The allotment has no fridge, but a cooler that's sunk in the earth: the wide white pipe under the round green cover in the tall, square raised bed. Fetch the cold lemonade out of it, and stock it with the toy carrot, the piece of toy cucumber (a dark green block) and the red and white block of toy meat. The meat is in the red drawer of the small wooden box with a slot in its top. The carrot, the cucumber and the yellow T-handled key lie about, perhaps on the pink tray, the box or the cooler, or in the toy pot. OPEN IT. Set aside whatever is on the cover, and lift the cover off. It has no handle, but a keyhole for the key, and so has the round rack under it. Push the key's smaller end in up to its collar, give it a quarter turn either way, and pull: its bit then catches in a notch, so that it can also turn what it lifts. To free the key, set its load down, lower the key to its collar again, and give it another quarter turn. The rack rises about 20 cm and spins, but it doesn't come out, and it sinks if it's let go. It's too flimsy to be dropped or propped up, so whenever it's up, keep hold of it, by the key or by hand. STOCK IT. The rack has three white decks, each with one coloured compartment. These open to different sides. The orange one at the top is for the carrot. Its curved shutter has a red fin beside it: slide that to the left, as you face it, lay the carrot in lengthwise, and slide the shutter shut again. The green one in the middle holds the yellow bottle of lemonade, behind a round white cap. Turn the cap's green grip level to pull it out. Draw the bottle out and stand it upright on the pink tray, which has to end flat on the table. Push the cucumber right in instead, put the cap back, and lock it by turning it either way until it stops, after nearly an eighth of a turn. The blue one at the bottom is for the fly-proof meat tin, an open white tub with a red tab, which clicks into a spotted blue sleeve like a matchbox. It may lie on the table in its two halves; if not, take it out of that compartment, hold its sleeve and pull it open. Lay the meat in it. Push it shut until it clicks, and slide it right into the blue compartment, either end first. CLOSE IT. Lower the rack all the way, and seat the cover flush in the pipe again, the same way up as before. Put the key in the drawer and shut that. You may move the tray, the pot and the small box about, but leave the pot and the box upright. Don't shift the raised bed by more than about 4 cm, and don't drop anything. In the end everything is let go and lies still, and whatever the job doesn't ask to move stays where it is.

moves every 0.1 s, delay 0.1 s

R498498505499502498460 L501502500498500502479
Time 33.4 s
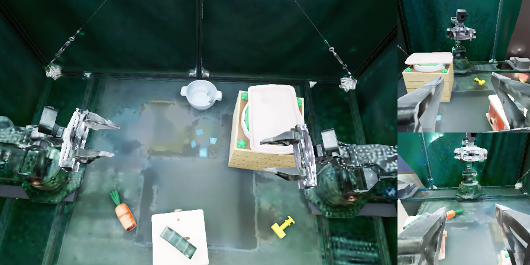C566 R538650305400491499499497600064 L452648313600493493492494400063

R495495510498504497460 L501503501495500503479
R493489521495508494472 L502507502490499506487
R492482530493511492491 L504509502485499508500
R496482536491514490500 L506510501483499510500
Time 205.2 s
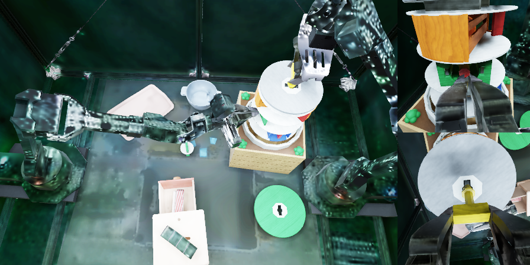C566 R557628344503600501487501401042 L542663340596503527527501404003

L500499500500499500517
hold
hold
hold
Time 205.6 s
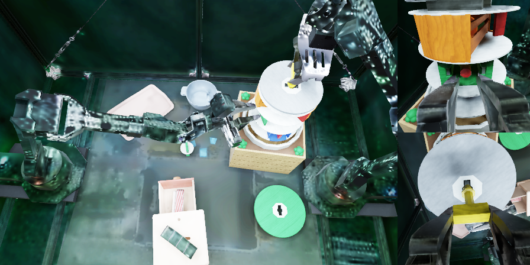C566 R556628344503600501487501401042 L542663340596503528528500404023

hold
L497500498
L493500497
L485501495
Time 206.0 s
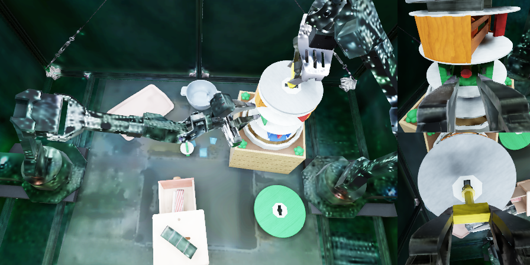C566 R556628344503600501487501401042 L542663340596503528528501404023

L478498490
L474495488
L476496488
L479497489
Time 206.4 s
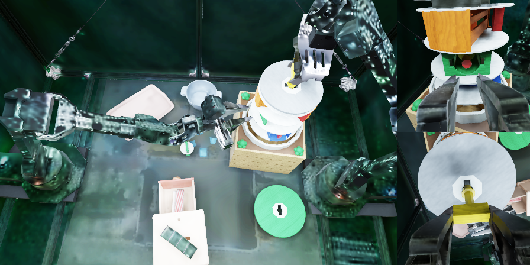C566 R556628344503600501487501401042 L535663339596503528528501404023

L482498491
L487498493
L488499494
L489500494
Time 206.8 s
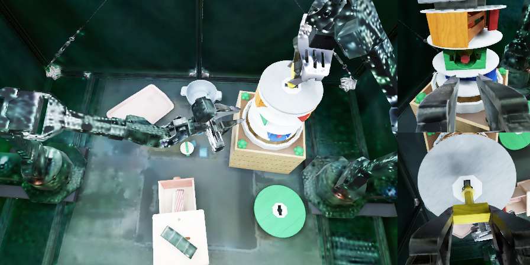C566 R556628344503600501487501401042 L530663337596502528528502404023

L489500493500501499500
L490500493
L495500496
L500499498
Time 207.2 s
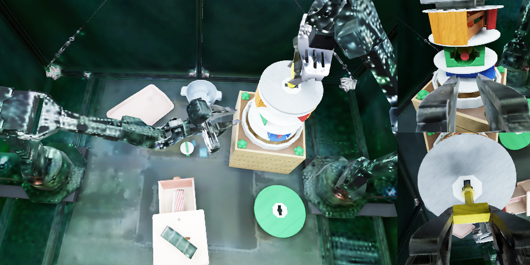C566 R556628344503600501487501401042 L528663336596502528528502404023

hold
L500501498
L500501497
L500501498
L500501498
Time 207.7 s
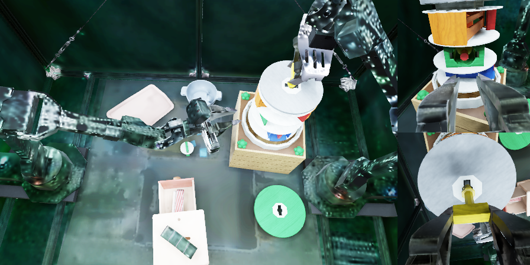C566 R556628344503600501487501401042 L528663336596501528528502404023

L500502498
hold
hold
hold
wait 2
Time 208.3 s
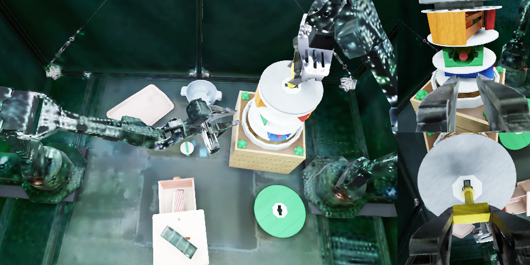C566 R556628344503600501487501401042 L528663336596502527527501404023

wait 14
L503500502
L507500503
L514500506500502500500
L521501509500503500500
L524501515500503500500
L525502516500503501500
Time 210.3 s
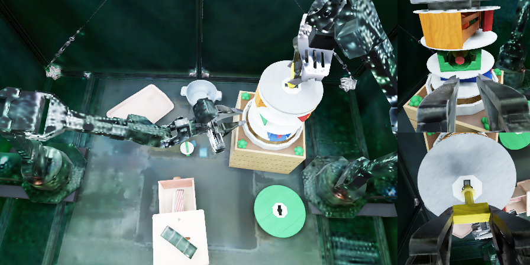C566 R556628344503600501487501401042 L533663336597502524524500403023

L523500515
L520499511
L517497509
L515497507
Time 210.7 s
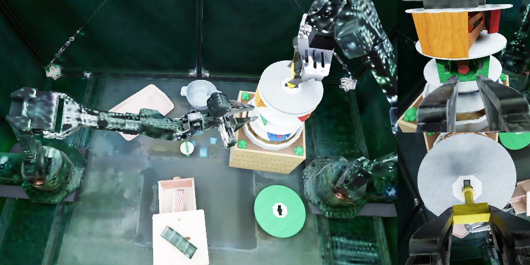C566 R556628344503600501487501401042 L541663339598503522522501402023

L512498508
L509498509
L507498508
L506497511
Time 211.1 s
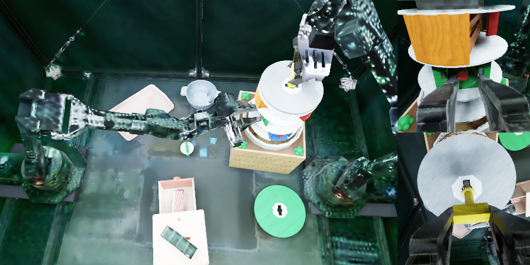C566 R557628344503600501488501401042 L545663339598503521521500402024

L506497511
L505498511
R498500501 L503498511
R497500500 L502498512
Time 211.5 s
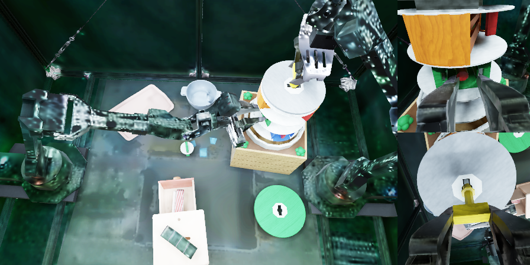C566 R557628344504600500488501401043 L546663339598503521521500402024

R497500500 L502498512
R497500501 L502500512
R497500500 L501498512
R497499500 L501499512
R497499500 L501499512501499499476
R497500500 L501499512501499499476
R497500500 L500498516501497499488
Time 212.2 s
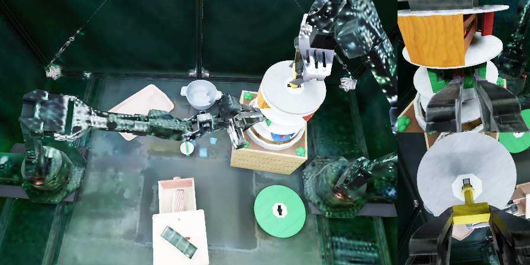C566 R557628344505600500488501401043 L546663337598503519519501402006

R497499500 L499500522500496500500
R497500500 L499499522500496499500
R497500500 L499499521500496499500
R497500500 L498498521500496499500
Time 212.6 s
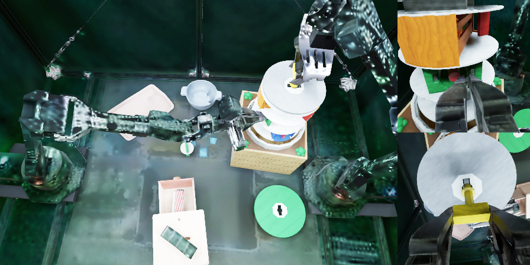C566 R557628344505600500488501401043 L547663336598503518518501402000

R497500500 L497497521500496499500
R497499500 L494497520500496499500
R497499500 L492498520500496499500
R497500500 L489498519500496499500
R497500500 L488497515
R497500501 L489493506
R497499500 L489491502
